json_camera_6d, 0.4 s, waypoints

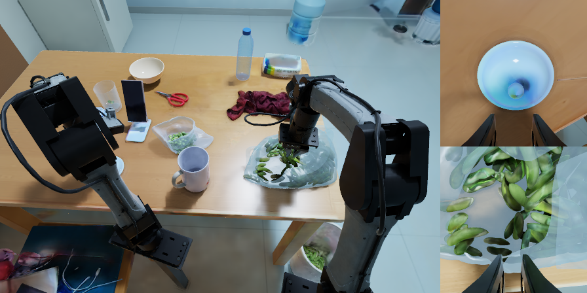R 211 18 734, -1 59 81, 99 14 -9, 17. L -367 20 741, 0 60 80, 70 57 -43, 31. Camera 698, 0 -60 -80
{"right": {"position": [0.211, 0.018, 0.734], "rotation": [0.161, -0.794, 0.586, 0.987, 0.135, -0.089], "gripper": 0.017}, "left": {"position": [-0.367, 0.020, 0.741], "rotation": [0.714, -0.561, 0.419, 0.700, 0.573, -0.426], "gripper": 0.031}}

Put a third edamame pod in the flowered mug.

{"right": {"position": [0.217, 0.025, 0.748], "rotation": [0.172, -0.793, 0.584, 0.985, 0.143, -0.096], "gripper": 0.016}, "left": {"position": [-0.367, 0.020, 0.741], "rotation": [0.713, -0.562, 0.419, 0.701, 0.573, -0.425], "gripper": 0.032}}
